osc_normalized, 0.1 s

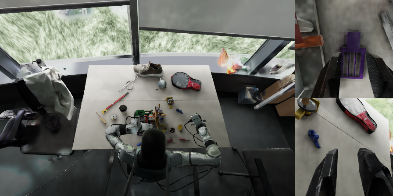R 313 -290 157, 89 17 -43, 39 -79 48, 25. L 198 58 50, -1 -33 -94, -100 1 1, 30. Camera -92 37 1154, 46 1 -89, 7 -100 2

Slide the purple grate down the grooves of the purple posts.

[0.001, -0.002, 0.004, 0.000, 0.000, 0.000, 0.38, -0.004, -0.016, -0.038, -0.002, 0.007, 0.001, 0.23]
